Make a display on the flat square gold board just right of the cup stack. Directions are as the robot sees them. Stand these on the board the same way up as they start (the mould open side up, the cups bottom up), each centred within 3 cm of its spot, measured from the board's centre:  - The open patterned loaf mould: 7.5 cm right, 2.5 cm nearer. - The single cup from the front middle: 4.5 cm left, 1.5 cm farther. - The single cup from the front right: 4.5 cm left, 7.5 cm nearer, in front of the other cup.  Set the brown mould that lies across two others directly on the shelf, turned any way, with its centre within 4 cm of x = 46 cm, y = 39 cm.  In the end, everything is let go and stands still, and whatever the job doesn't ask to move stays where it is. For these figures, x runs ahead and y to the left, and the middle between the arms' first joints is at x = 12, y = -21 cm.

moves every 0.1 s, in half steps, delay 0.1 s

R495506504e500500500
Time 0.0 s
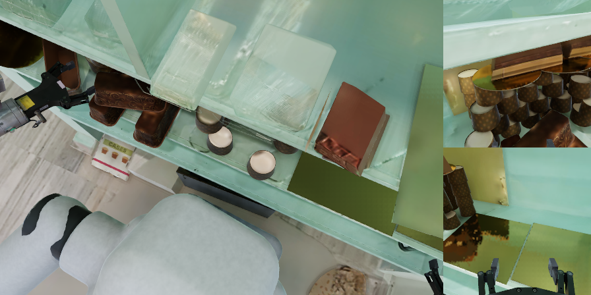C575 R611691241508527596600501491071e534690147 L421690342573527563565505424071e380677221

R480520520499494503500e500500500
R456540539498486505500e501502502
R434556558497482508500e501502502
R411564571500478509500e499502503
R386566578500472511500e497504503
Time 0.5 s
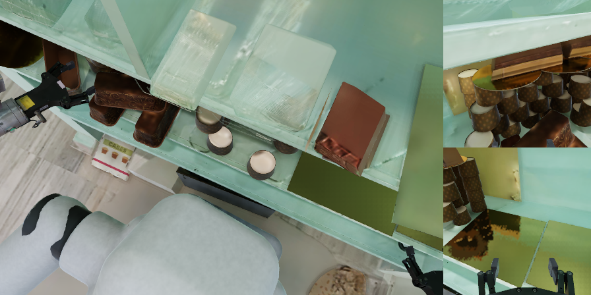C575 R599701252496529596600505503071e534691147 L421690342573527563565505424071e380677221

R364564578502468514500e497504503
R348552577506468513500e497504503
R335538572508468514500e495504502
R328522562511468515500e495504502
R331506549514470516500e495502502
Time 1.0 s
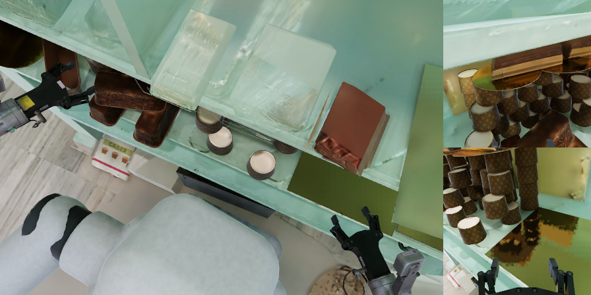C575 R561714271467522592594514530071e533691148 L421690342573527563565505424071e380677221

R342492538514472516500e495502502
R358484526513476514500e495502502
R383476518512480512500e495502502
R413478511510486508500e496502502
R449484508507492506500e498500501
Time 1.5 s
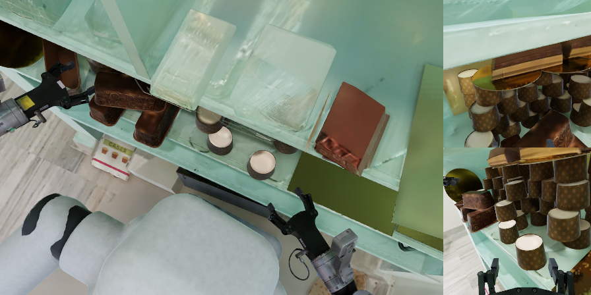C575 R529711277448508585585519550071e532692148 L421690342573527563565505424071e380677221

R477492504e500500500
R494496501
hold
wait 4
R497498508e504506505
R488496532499500503500e514520518
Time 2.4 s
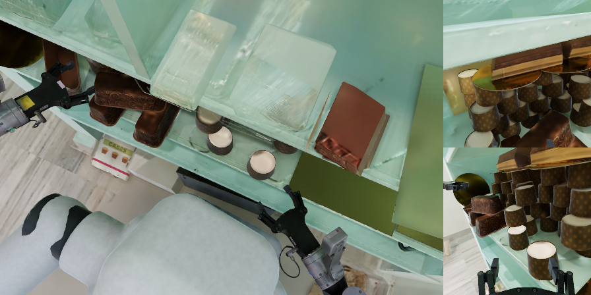C575 R526710278447507585584520551071e534694150 L421690342573527563565505424071e380677221

R474492560498500505500e529540535
R457488581495498504500e544554555
R442490590492494501500e556562571
R428492589490492493500e567562586
R422500581488490483500e574554596
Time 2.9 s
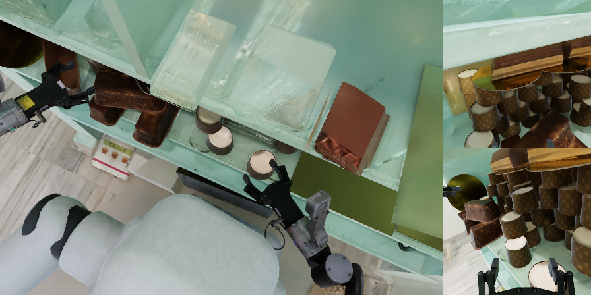C575 R515709297446513583583525549071e544704163 L421690342573527563565505424071e380677221

R424510565489488474500e576542600
R435520551489490466500e575530598
R452528535490492463500e570516592
R469526525494494463500e559506579
R486524517497496469500e544500559
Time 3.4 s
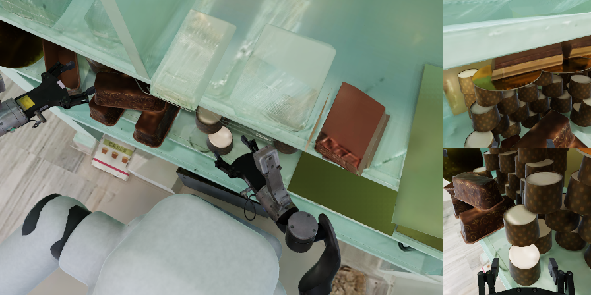C575 R501716309449537578585507552071e559711183 L421690342573527563565505424071e380677221

R493514510499498478500e528498538
R500506504500500491500e512498517
hold
hold
hold
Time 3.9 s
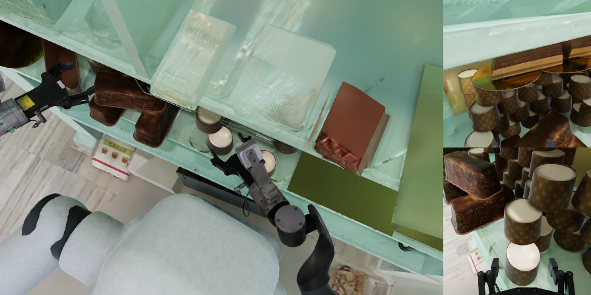C575 R500718310452542577585500553071e564711190 L421690342573527563565505424071e380677221

hold
R497510508
R493520514
R491518515
R491518515
R490518518
R491518515497498499500
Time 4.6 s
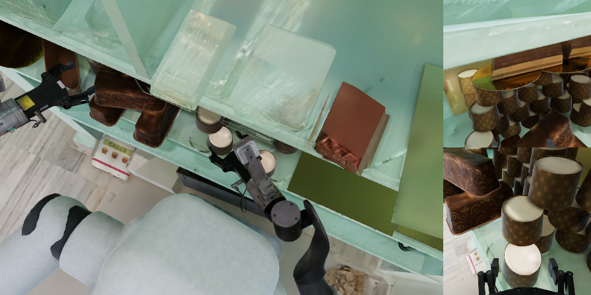C575 R498722313452542577585500553071e563712192 L421690342573527563565505424071e380677221

R489518516
R489518516
R491516513
R494508507500500500494
R497500503500500500494
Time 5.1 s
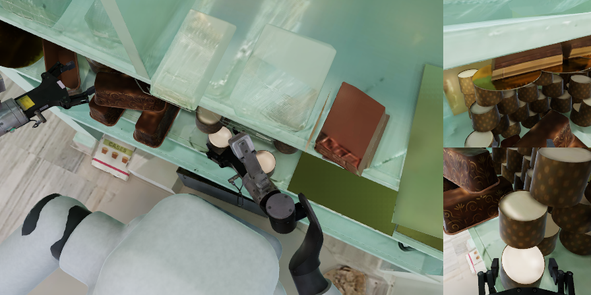C575 R497726316452543576584500554069e562713195 L421690342573527563565505424071e380677221

R498498501500500500488
R498500501500500500488
R498500501500500500488
R498498501500500500488
R498498501500500500488
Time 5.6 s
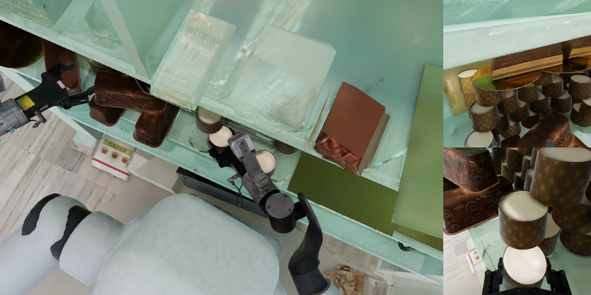C575 R497726316452543576584500554050e562713195 L421690342573527563565505424071e380677221

R498498501500500500488
R498498501502500499488
R498498501503500501494
R498500501501500502494
R499502487498500501494
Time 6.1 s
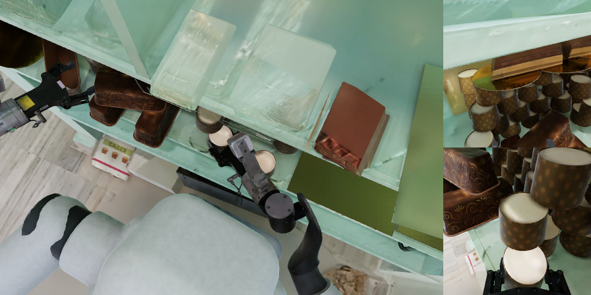C575 R496726316452542577585500553049e561713195 L421690342573527563565505424071e380677221

R497502479498500501504
R497500484
R497500484
R496500482
R495500480
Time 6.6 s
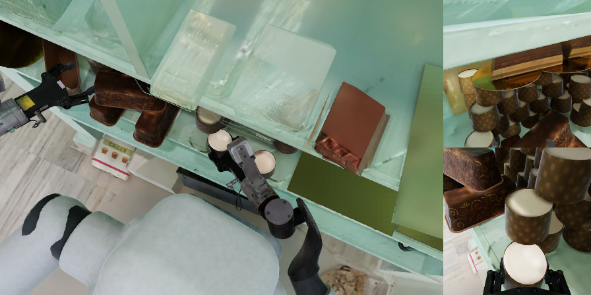C575 R496726312452543576585500553049e562713192 L421690342573527563565505424071e380677221

R497496488
R498494496
R500486491
R502478484
R502482484
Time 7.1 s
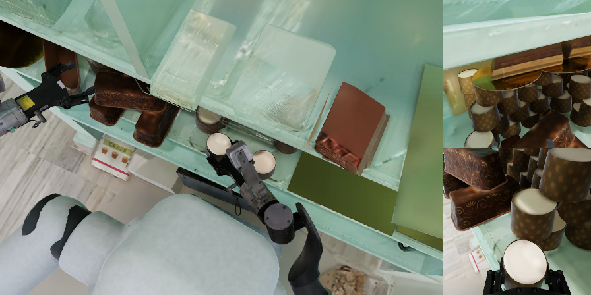C575 R496723310451543576584500554049e562712190 L421690342573527563565505424071e380677221

R502484484
R501480482
R501484487
R499494494
R501500497
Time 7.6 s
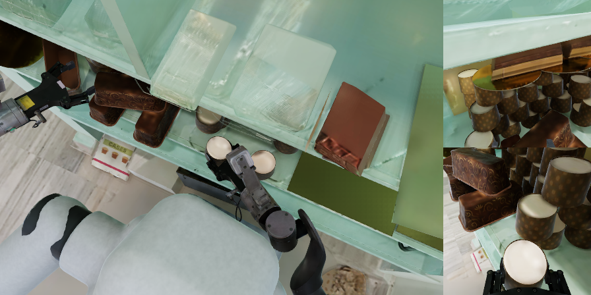C575 R496720307451543576584500554049e562711187 L421690342573527563565505424071e380677221

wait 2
R502498499e499500498
R504490498501498506500e493500490
R505480498503496516500e487500480
R512470497504498523500e477500469
R521464493505498526500e471498460
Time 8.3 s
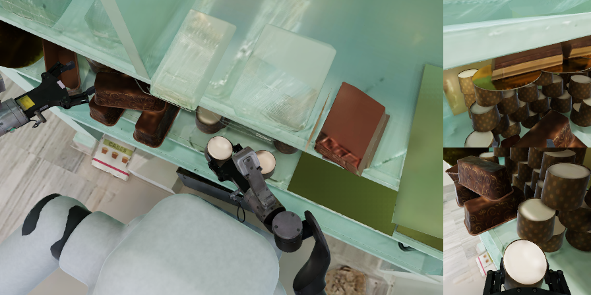C575 R497716306446537576583507556049e560711183 L421690342573527563565505424071e380677221

R529456487509496529500e466496454
R543456479511496526500e462492449
R554458469512496523500e458488445
R560462458513494520500e457482443
R566468446515496515500e456478441
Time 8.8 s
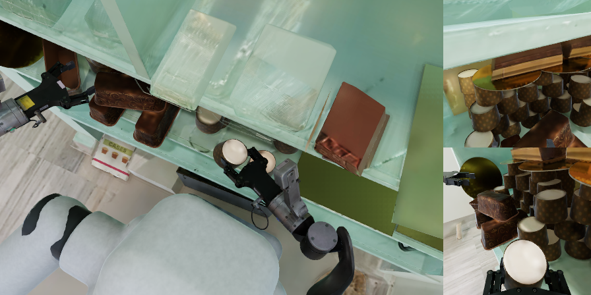C575 R506704299434514574575519563049e551708171 L421690342573527563565505424071e380677221

R565476436516496511500e458472440
R560484425513494505500e459470444
R554492421510494498500e462468449
R548498421508494494500e464468455
R537502426507494492500e469470461
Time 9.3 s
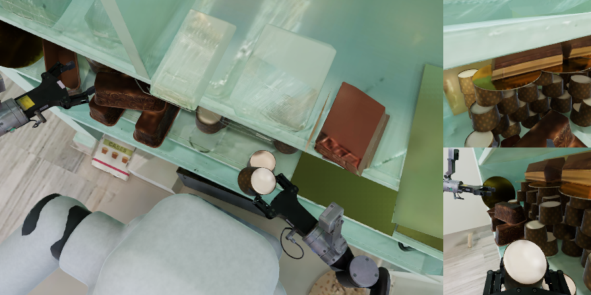C575 R520699279428503570570512571049e542702159 L421690342573527563565505424071e380677221

R529506437503496492500e474472468
R519506450502496495500e480478476
R513502470e488488488
R506502489e496496495
R503502497
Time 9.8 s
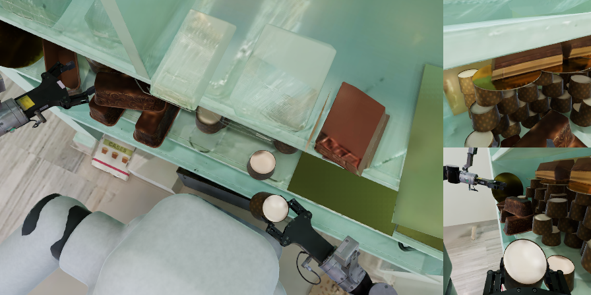C575 R524700269426504567568507573049e538698153 L421690342573527563565505424071e380677221

hold
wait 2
R509510509498502496500e503508507
R535532535492508488500e506526528
R570554567486520482500e509548555
R604564596483530477500e515562581
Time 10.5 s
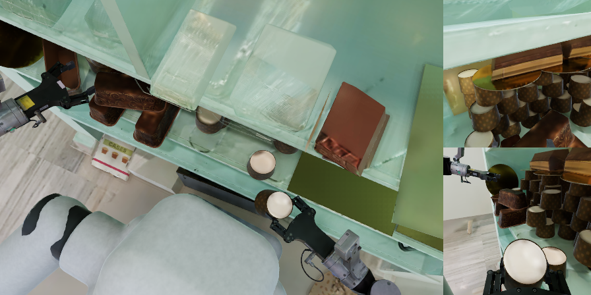C575 R532707275432515572573507568049e539702160 L421690342573527563565505424071e380677221

R631562612480536476500e522568602
R648546620481540478500e526564617
R648526615485540481500e528552621
R634508602489538485500e527538613
R606496580491530491500e523522590
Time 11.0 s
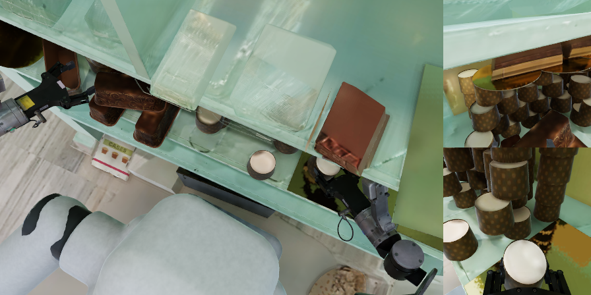C575 R568721302466540585593501537049e544714182 L421690342573527563565505424071e380677221

R564490550496518495500e515512559
R523490522502508499500e505504526
R503496507
hold
hold
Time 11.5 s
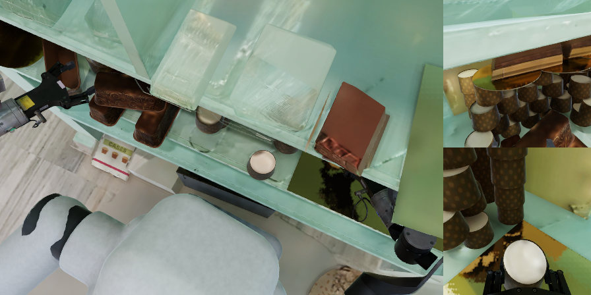C575 R576719308473542587596500529049e547717191 L421690342573527563565505424071e380677221

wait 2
R498512501
R498524501
R497532499497498499500e513494479
R499522498e520492476
R500518496
R499512498
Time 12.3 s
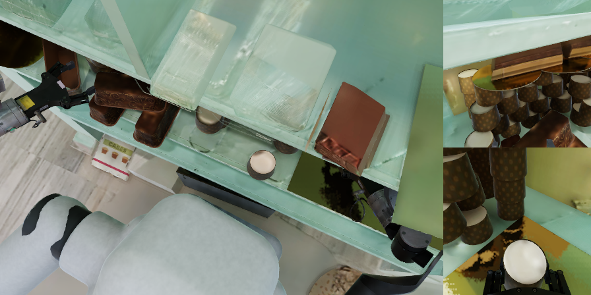C575 R576724308473542587595499530049e548716189 L421690342573527563565505424071e380677221

R499508498498500501523
R499504498498500501523e507496490
R499502498500500500516e507496490
R501504497
hold
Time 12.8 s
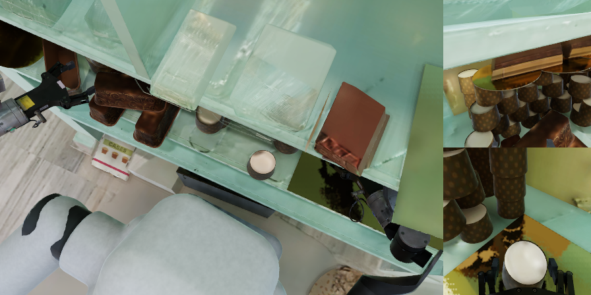C575 R575725308473542587595500530070e549716188 L421690342573527563565505424071e380677221

hold
hold
R503492492
R504482485
R506476484
R506476484
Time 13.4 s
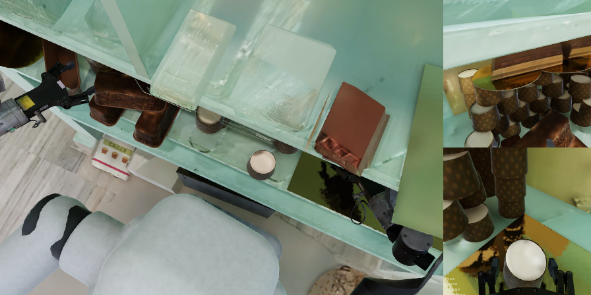C575 R576722306473542586595500530070e550715186 L421690342573527563565505424071e380677221

R506476484e522488475
R506476484e525486473
R507480481
R507476481
R506478484
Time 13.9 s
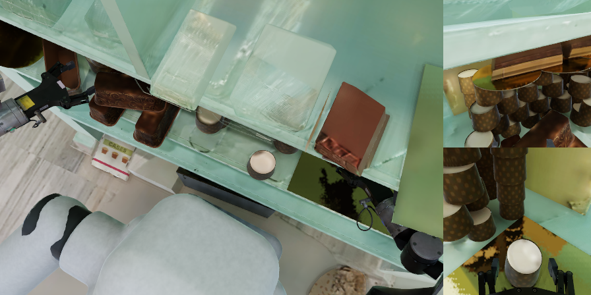C575 R577717302473542586595500530070e553713182 L421690342573527563565505424071e380677221

R503488492
R501496497e508494490
Re508494490
hold
hold
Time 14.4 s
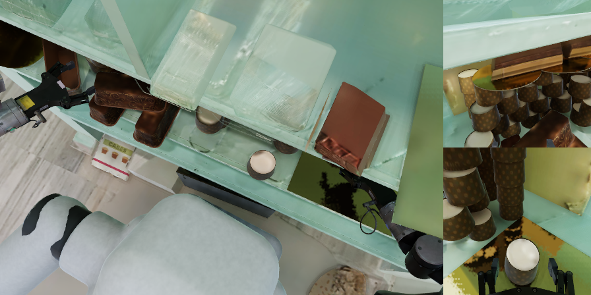C575 R578715301473542586595500530070e553712179 L421690342573527563565505424071e380677221

hold
R488498492502498499500e491498489
R460496474510494498500e466494463
R433494453519490498500e436486436
R422492439522490499500e422476423
R431488439519492498500e426470428
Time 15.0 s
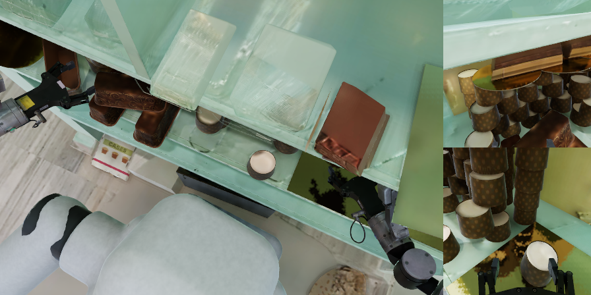C575 R566713294468532589593493536070e546710172 L421690342573527563565505424071e380677221

R454490457511496500500e449474450
R482496480e478488479
R498498495
hold
hold
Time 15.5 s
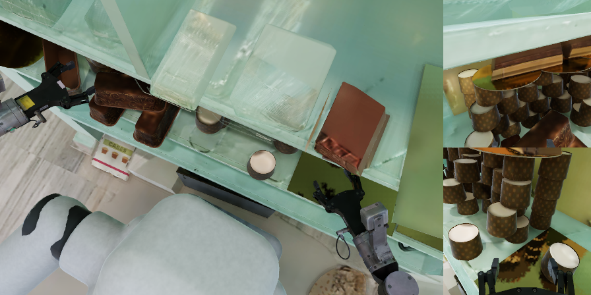C575 R560711288466528590592491537070e535706163 L421690342573527563565505424071e380677221

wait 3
R487514501e486498498
R451546502500502504500e451492489
R402576502502506510500e411480478
R366580499503508516500e386464475
R351558499507506521500e381454479
R367528501508506518500e398454489
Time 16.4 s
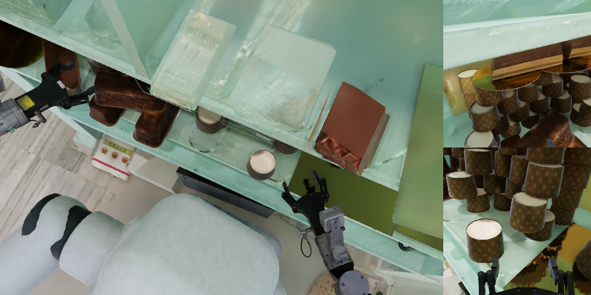C575 R537725289469521593595495532070e520701160 L421690342573527563565505424071e380677221

R410510501506506513500e433464493
R461502500503504507500e472482495
R489502500
R497502499
hold
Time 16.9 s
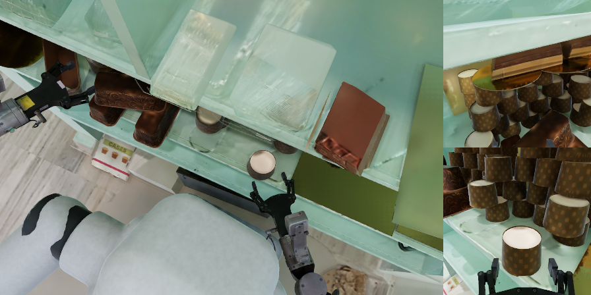C575 R526726289471517594596500529070e510697159 L421690342573527563565505424071e380677221

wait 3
R496502511
R493502523
R491500528e544520500
R491500528e557522496
R485504524
R489502525
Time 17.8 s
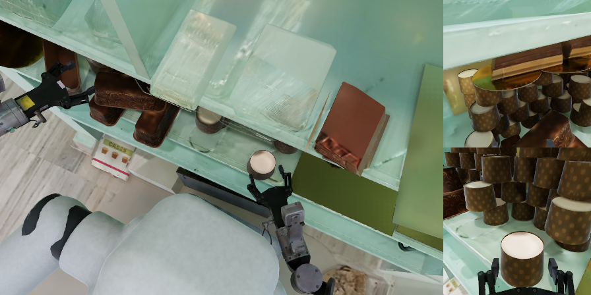C575 R524727295471517594596500529070e516700160 L421690342573527563565505424071e380677221

R493502523e543520507
R493500523e552518503
R488502518
R492500517
R496502511499498498494
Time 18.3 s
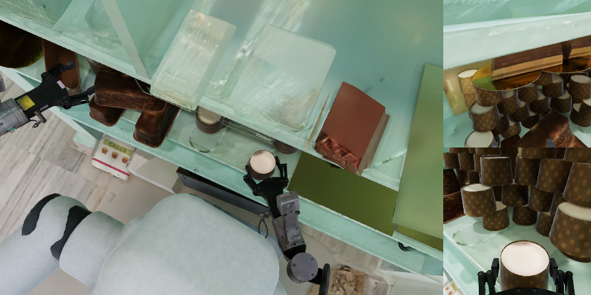C575 R522727300471517594596500529070e522703161 L421690342573527563565505424071e380677221

R500502504500498500494e519506503
R501500502500498500488e517502499
R500502500499498498488
R498500501500500500488
R498500501500500500488
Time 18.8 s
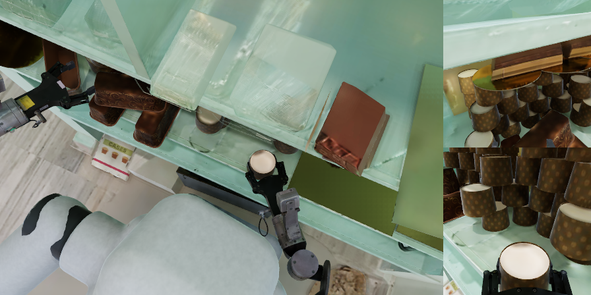C575 R522727301470517594595500530057e523704162 L421690342573527563565505424071e380677221

R500500500500500500488
R500500500500500500494
R500500500500500500494
R500496500500500500494
R500492500500500500504
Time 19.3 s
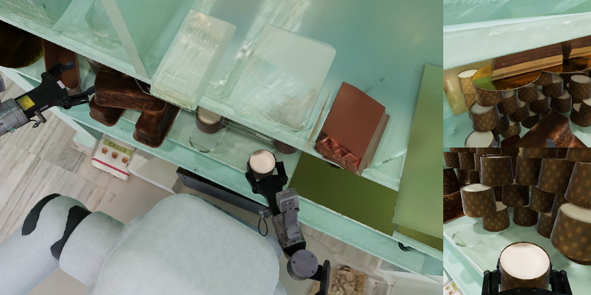C575 R522727301470517594595500530057e524704161 L421690342573527563565505424071e380677221

R501484493
R502480484e521488479
R502484484e526488480
R497486484
R499480483
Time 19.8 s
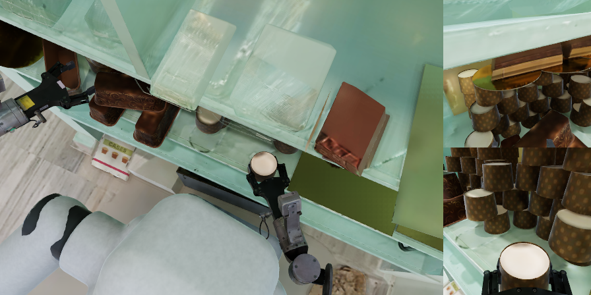C575 R522723298471517594595500530057e526702159 L421690342573527563565505424071e380677221

R501484487
R501494493
hold
hold
hold
